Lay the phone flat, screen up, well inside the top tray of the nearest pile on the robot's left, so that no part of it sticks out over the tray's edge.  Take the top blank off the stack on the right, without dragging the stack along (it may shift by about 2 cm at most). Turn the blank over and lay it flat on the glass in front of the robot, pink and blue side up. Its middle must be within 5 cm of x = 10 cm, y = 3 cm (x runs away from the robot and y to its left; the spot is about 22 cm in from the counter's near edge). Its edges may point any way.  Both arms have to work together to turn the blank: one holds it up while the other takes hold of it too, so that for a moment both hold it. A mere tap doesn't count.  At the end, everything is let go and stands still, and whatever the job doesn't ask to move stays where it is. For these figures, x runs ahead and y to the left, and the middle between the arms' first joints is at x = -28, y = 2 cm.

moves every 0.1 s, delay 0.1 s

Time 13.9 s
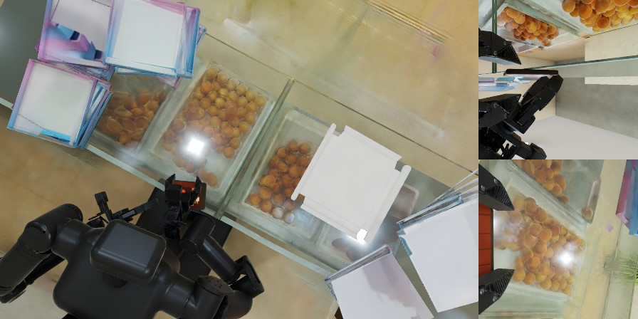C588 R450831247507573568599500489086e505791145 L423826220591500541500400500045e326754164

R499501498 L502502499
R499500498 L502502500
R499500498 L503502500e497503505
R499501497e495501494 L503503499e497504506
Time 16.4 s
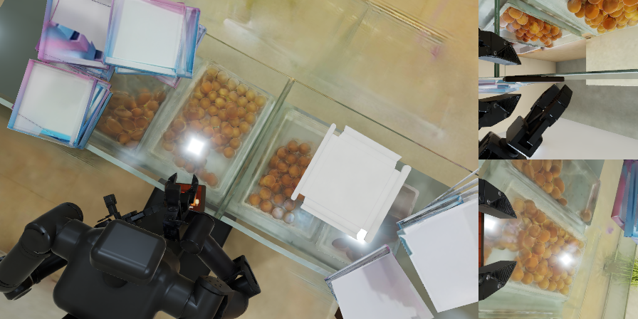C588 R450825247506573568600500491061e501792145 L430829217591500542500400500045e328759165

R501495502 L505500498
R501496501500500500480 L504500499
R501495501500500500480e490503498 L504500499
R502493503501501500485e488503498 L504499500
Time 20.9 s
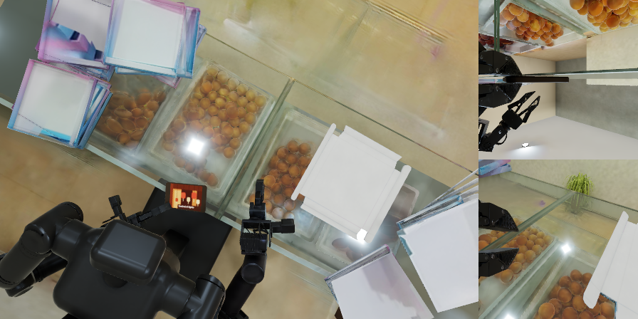C588 R533811235517566573500574433025e480784116 L435829216591500542500400500010e328761167

R575485443506525505500e492484479
R568483443505523504500e493485481
R560483444504521502500e494486484
R549483450504518501500e494487486
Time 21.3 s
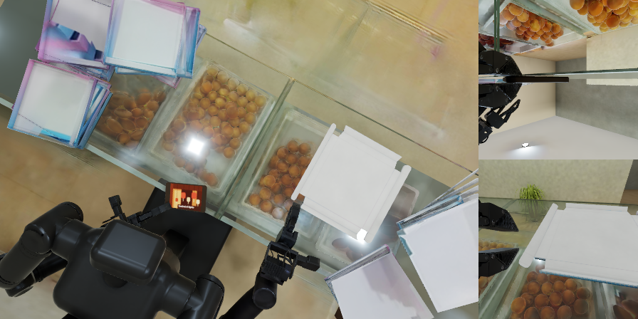C588 R561803214537561570475579444025e478778108 L435829216591500542500400500010e328761167

R537485458503514501500e495489489
R526488469502510500500e496492492
R516494481502506500500e497495495
R506499492e498498498
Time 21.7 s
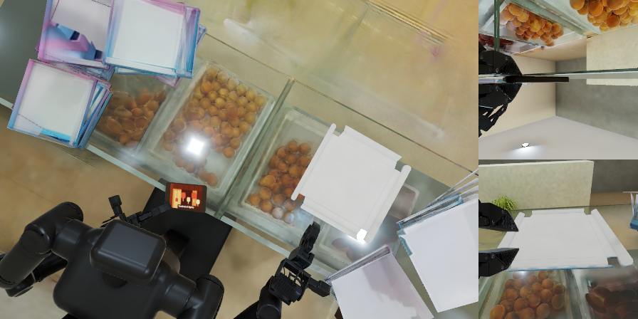C588 R572797201547558566467581452025e476775105 L435829216591500542500400500010e328761167

R501501497
hold
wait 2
R500503500 L500498500
R500505500 L500496500
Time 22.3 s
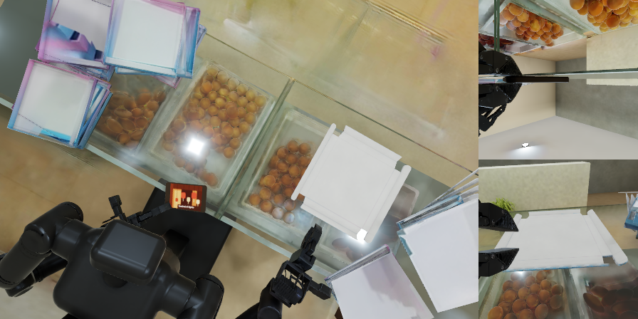C588 R573798200547558566466581453025e476774104 L435828217591499542499400500010e328761167

R500510502500499500500e507489490 L499493500
R500513503e510486487 L498491499
R499517502498498501500 L497489499
R500517503 L496488499
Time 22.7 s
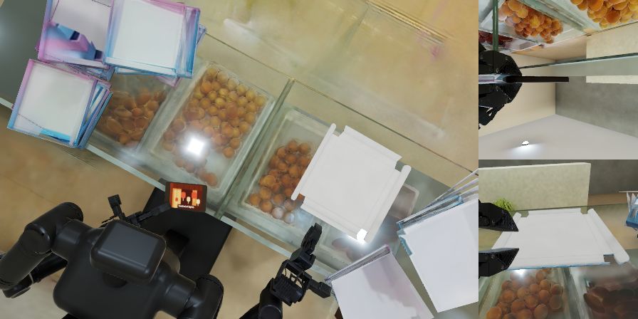C588 R573802201547558567467581452025e478771101 L435824217591499542499400500010e327758166

R500516503499498500500 L496488501
R500515504500497500500e511491493 L496489503
R501515504e513489492 L496490505
R499518502499498501500 L496490505
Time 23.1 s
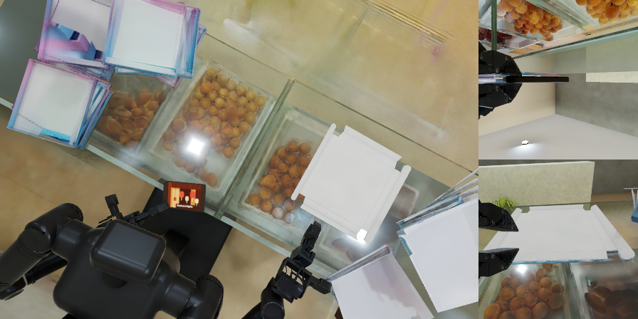C588 R574807202545558568468582452025e481770100 L434818219591499542499400500010e324755167

R499517503 L496490506
R501516503499498501500 L496491506
R500515505 L496491506
R501514504500498500500 L496490506
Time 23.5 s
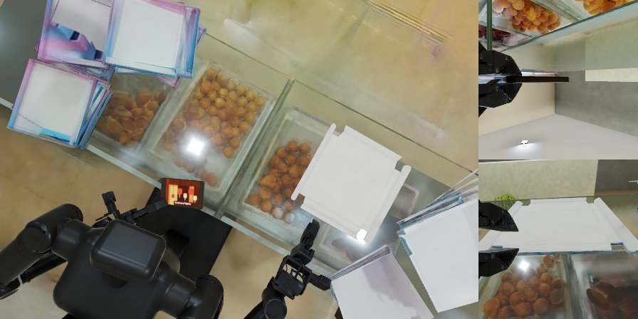C588 R574813203544559568468581450025e483769100 L433814222591499542499400500010e321752168

R500515505e509497499 L496490507
R502515504500498500500e510497499 L496490507
R500517503499497500500 L496490506
R501516502 L496491506
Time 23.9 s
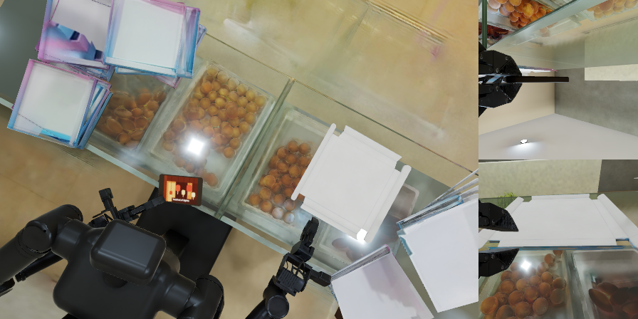C588 R575819204542559569470581450025e486769100 L432809225591499542499400500010e319750169

R500509503 L497496503
R499508504500498500500 L497496503
R500509504 L497494504
R500509502 L498494504
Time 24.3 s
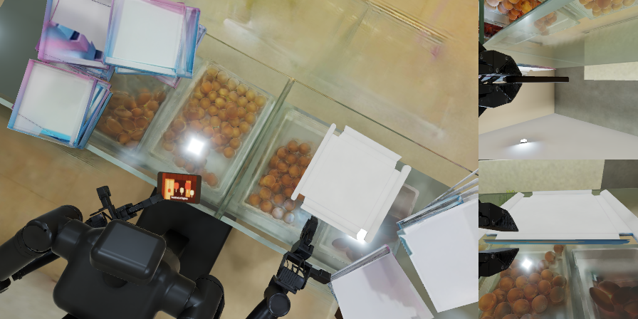C588 R575823204541559570471581449025e487769100 L431806227591499542499400500010e317748171

R500506502 L498495503
R500505503 L497495503
R500505503 L497495503
R500504502 L498497502
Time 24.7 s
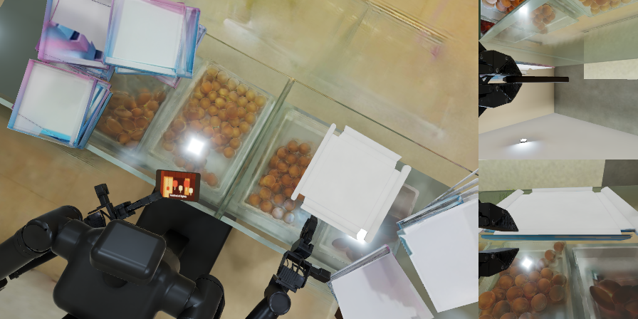C588 R575825205541559570471581449025e488770101 L431803229591499542499400500010e316746172

R500503501 L498498502
R500503502 L498498502
R499503502 L498497502
R499502502 L498497502
